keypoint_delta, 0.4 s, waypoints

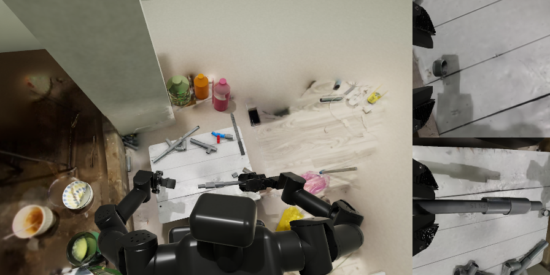R 169 1367 275, -60 79 15, -9 -25 96, 20. L -293 1455 292, 3 99 12, -16 13 -98, 54. Camera 1509, -1 93 37, 100 1 0

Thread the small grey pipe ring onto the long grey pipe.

R500501500498495519502505480 L502537504502499502497501494
